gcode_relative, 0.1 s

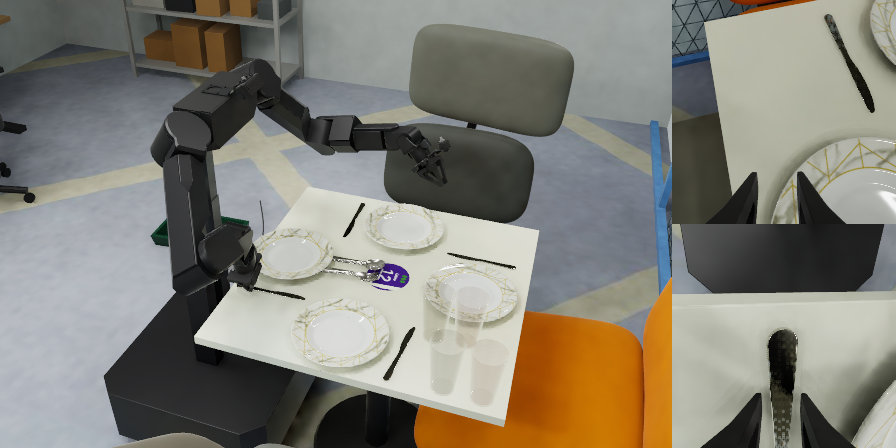R 149 -177 16, 0 28 -96, -5 96 28, 23. L 564 345 148, 72 -19 -67, -25 -97 1, 22. Camera 880 -1459 1221, -29 77 -56, 94 35 0

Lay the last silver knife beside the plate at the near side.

T1 G91 G1 X-0.6 Y-0.6 Z5.4 A0.0 B0.0 C0.0 S22.8
T2 G91 G1 X0.0 Y0.0 Z0.0 A0.0 B0.0 C0.0 S21.7
